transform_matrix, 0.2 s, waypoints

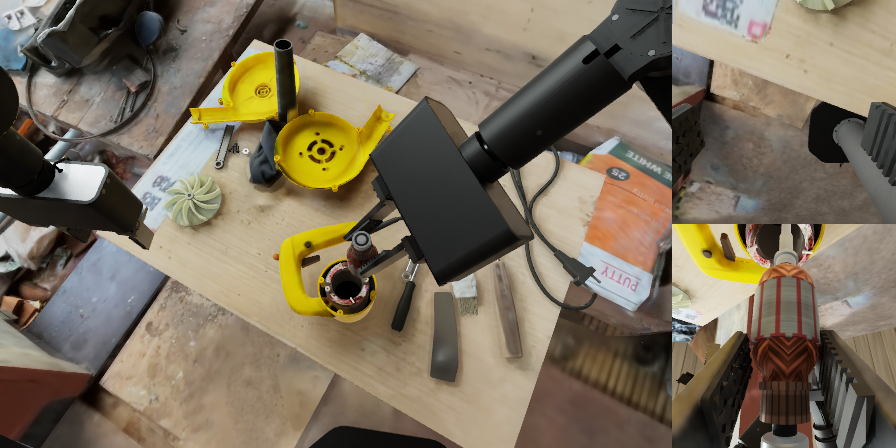R 468 97 190, -37 60 -71, -86 -51 2, 33. L 476 426 110, -3 -2 -100, 2 -100 1, 80. Camera 330 89 580, 38 10 -92, 14 -99 -5
right matrix: 0.352 -0.861 -0.367 0.468 -0.618 -0.508 0.599 0.097 -0.703 0.016 -0.711 0.190; gripper: 0.033
left matrix: 0.999 0.017 -0.032 0.476 0.017 -1.000 -0.015 0.426 -0.032 0.015 -0.999 0.110; gripper: 0.080

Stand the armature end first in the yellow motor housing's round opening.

right matrix: 0.358 -0.860 -0.363 0.467 -0.612 -0.510 0.605 0.104 -0.705 0.005 -0.709 0.195; gripper: 0.000
left matrix: 0.999 0.018 -0.032 0.476 0.017 -1.000 -0.016 0.426 -0.032 0.016 -0.999 0.110
